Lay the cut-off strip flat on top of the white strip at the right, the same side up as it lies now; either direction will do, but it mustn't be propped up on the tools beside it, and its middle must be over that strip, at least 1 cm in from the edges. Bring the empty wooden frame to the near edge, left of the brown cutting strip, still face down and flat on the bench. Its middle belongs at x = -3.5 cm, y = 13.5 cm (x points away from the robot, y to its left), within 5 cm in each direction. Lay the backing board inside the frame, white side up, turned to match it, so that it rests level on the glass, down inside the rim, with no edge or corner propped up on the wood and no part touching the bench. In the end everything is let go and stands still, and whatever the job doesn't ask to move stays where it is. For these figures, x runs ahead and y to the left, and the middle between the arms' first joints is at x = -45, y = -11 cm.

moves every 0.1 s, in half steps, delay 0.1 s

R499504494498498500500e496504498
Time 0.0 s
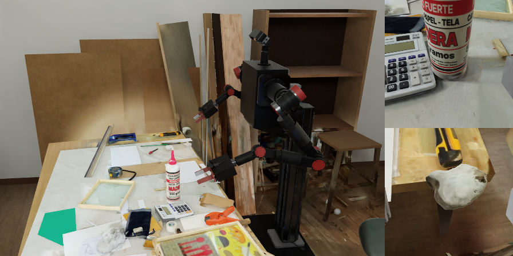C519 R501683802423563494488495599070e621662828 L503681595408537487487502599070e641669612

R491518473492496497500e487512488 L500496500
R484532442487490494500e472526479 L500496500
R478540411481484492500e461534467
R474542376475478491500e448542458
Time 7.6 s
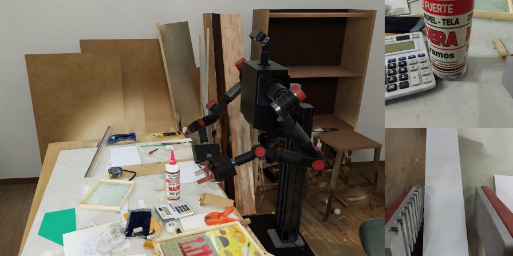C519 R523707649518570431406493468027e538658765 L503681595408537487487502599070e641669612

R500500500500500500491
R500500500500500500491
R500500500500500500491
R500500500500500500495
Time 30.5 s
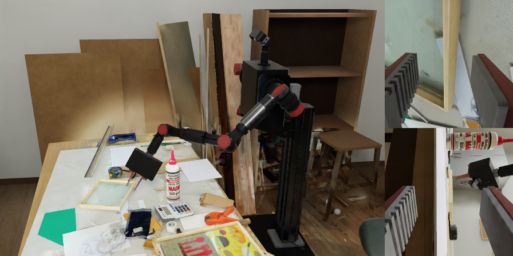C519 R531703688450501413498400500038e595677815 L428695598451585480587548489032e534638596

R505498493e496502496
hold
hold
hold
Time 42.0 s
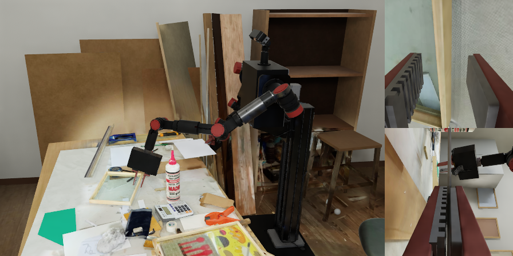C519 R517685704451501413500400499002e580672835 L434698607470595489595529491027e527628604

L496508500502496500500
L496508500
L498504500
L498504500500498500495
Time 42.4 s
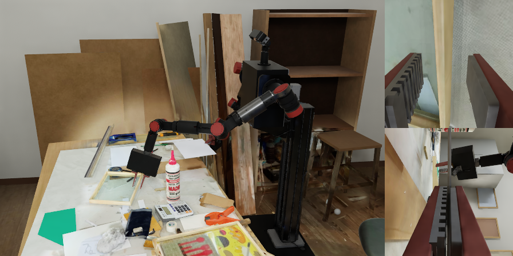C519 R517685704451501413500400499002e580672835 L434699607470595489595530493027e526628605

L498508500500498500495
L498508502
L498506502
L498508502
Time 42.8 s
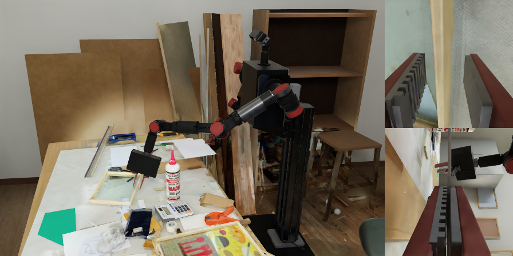C519 R517685704451501413500400499002e580672835 L433701608470595489595530494023e526627606

L496508500
L496508502
L498506502
L498506502
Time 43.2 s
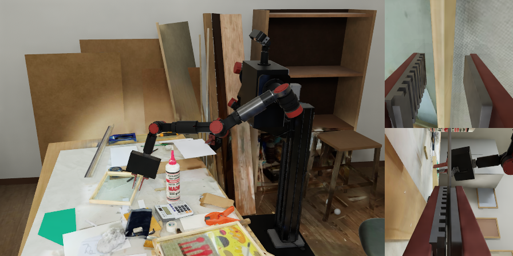C519 R517685704451501413500400499002e580672835 L433702608470595489595530494023e525626607

L498508502
L498508502
L498506500
L498504500
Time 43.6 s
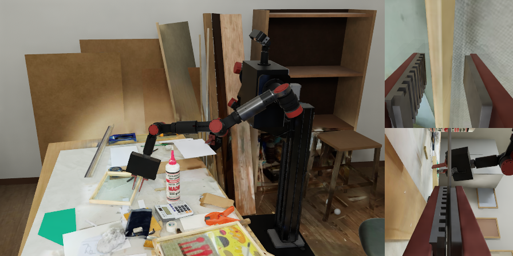C519 R517685704451501413500400499002e580672835 L432704608470595489595530494023e525625609

L498504502
L498504502
L498506500
L498506502
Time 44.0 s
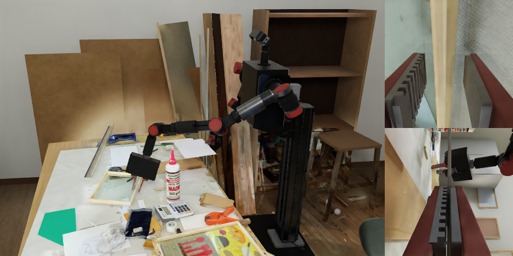C519 R517685704451501413500400499002e580672835 L432705608470595489595530494023e525624610

L498504502
L498504502
L498504502
L498504500
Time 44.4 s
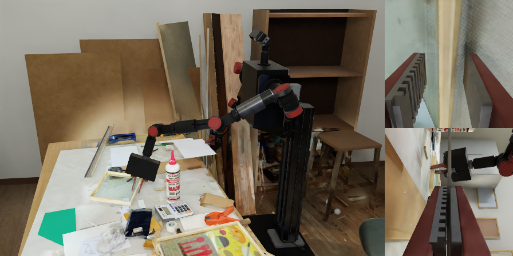C519 R517685704451501413500400499002e580672835 L432706608470595489595530494023e524623611

hold
hold
hold
hold
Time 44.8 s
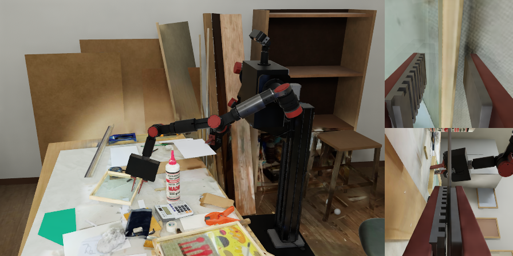C519 R517685704451501413500400499002e580672835 L432706608470595489595530494023e524622612

L504504500502500500492
L506504501500500500492
L506506497500500500482
L504504498500500500484
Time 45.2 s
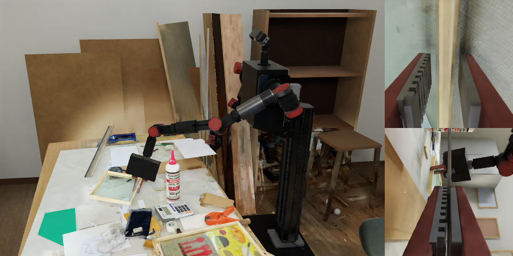C519 R517685704451501413500400499002e580672835 L432706609470595490595530493008e525624610

L502502498500498500493
L500500500500500500494
L500500500500500500494
L500490500
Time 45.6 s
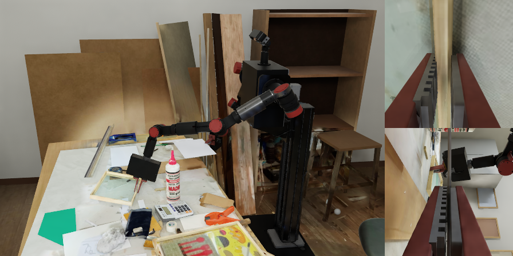C519 R517685704451501413500400499002e580672835 L432707609470595490595530494007e525626609

L500482500
L500478500
L504476500
L508474499
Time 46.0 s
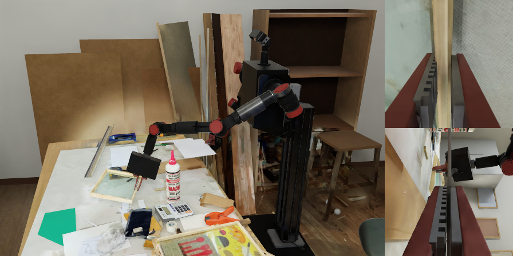C519 R517685704451501413500400499002e580672835 L433702609470595490595530494007e526627607

L512472499
L512474499
L510478499
L504490498
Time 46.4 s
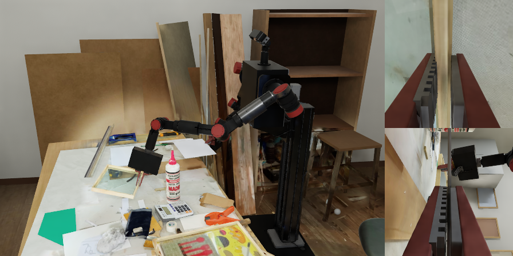C519 R517685704451501413500400499002e580672835 L436697609470595490595529494007e527630604

hold
hold
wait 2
R500484500 L508488515
R500470500 L517476530500498498494
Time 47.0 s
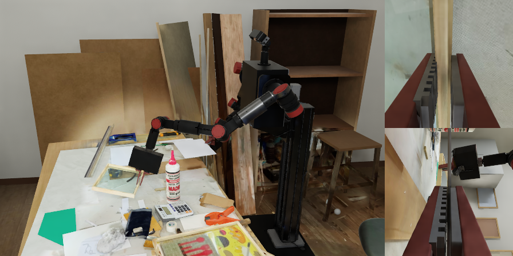C519 R517684704451501413500400499002e580672836 L436696610470595490595530495007e528630604

R494464517 L524468539500496498494
R488462535 L527460547500494500494
R488474533 L522472537
R491488523 L513484524
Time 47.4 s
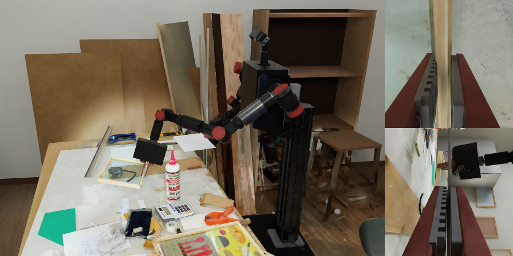C519 R516676709451500413500400499002e578669841 L441688619471595489596529498007e528632605

R494492519 L512486519500498498494
R494492519 L512484517
R494492519 L510482519
R494492519 L510484519500498500495
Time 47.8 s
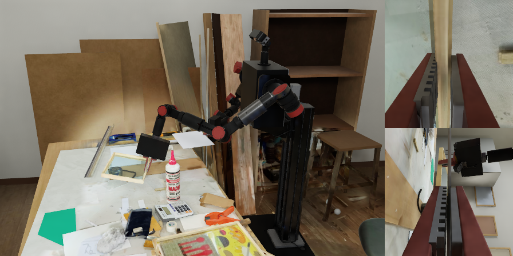C519 R514675713451501413500400499002e577667845 L443686622472595489596528499007e528633607

R496494514 L509490513
R494494513 L509490513
R494492517 L510486517500496500495
R494492519 L510484519
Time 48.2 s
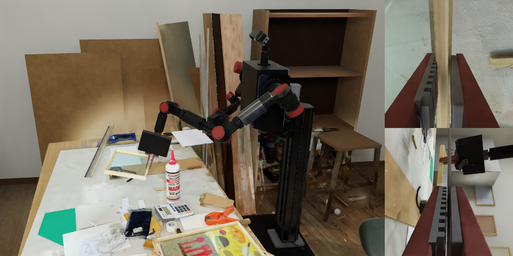C519 R513673716451501413500400499002e576665848 L446683625472595488596528500007e528633608

R494492519 L510484519
R494490519 L512484519500498498495
R492492519 L512484519
R494494513 L506488515
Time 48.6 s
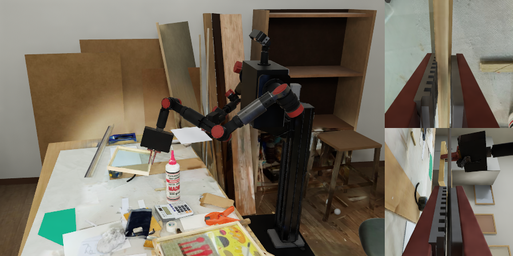C519 R512671721451501413500400499002e575662852 L448679630473596488596527502007e528632611

R496494514 L507490513
R494492517 L510486517500498500495
R494490519 L512484519
R494490519 L512484519500498500495
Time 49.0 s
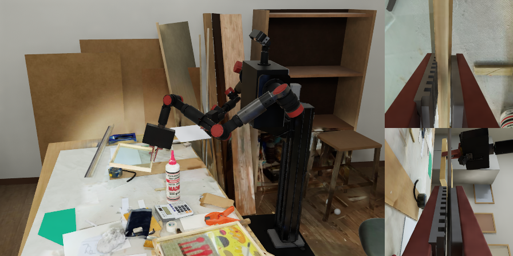C519 R511670724451501413500400499002e574659855 L450676634473596488596527503007e527632613

R494492519 L510484519
R494492519 L510482519500498500495
R494494513 L509488513
R493476525 L515474528500496500495
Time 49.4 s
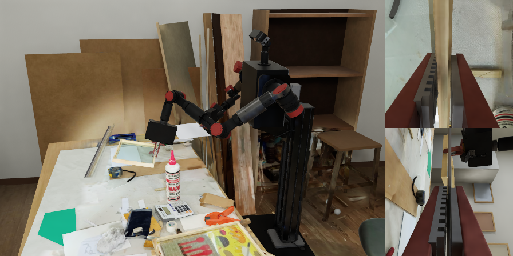C519 R509668728451501413500400499002e574655860 L452673637473596487596527504007e527631616

R489456541 L525456545500494498495
R490454535 L522450541
R495456524 L515450526500498500495
R498466516 L508460517
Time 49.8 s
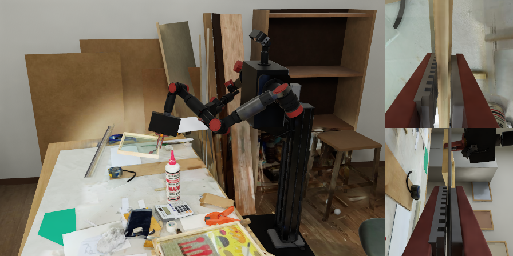C519 R508658735451500413500400500002e572648865 L457663645475596486596526507007e526627621

R499476512 L505470511
R499488506 L504484504
L502496500
hold
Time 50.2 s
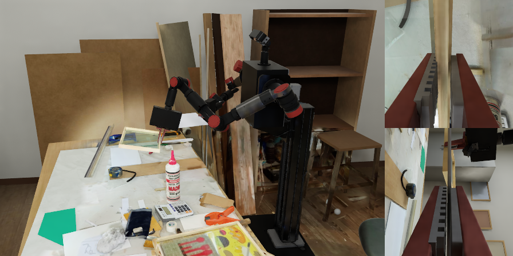C519 R508655736451501413500400499002e572645867 L458659647475596486596527507007e525625623

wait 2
L506508501498498500495e502506504
L522530500496498498495e511530505
L544556499494500497495e527562507
L570578500492500497495e545590511
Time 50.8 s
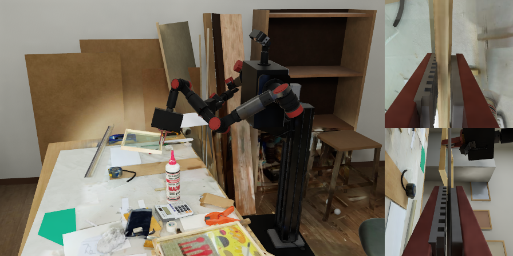C519 R508655736451501413500400499002e572645867 L462665646475595484596526508007e529633624

L595590501494498495495e563606513
L615594499499494494495e581612517
L631590497501490492495e596610519
L644582494503486490495e606600520
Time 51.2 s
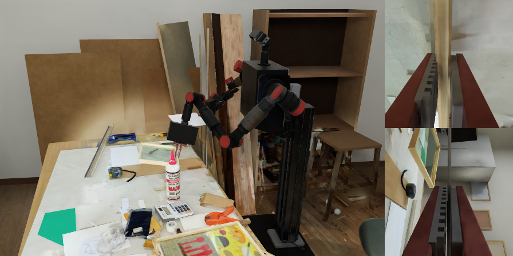C519 R508655736451501413500400499002e572645867 L482681646478596481597524510007e542652626

L646570492505484491495e612586521
L640556490507482489495e611570519
L624542488507482489495e597552517
L598530489507486491495e577534513
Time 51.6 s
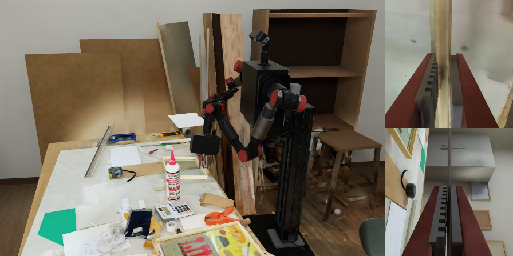C519 R508655736451501413500400499002e572645867 L512694644487598482596517523006e563668630

L559518493505492494495e547520507
L522506499e518506502
L504502500
hold
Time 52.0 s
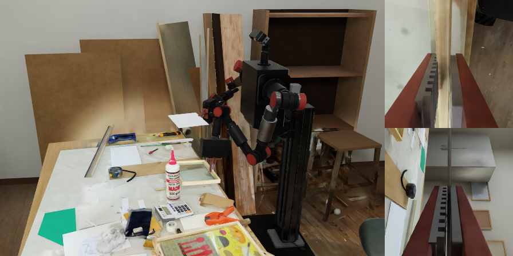C519 R508655736451501413500400499002e572645867 L522697643491598484595513528006e573673632

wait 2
L500502498
L500506498500500498495
L502508498500500496495
L500508496
L500506496
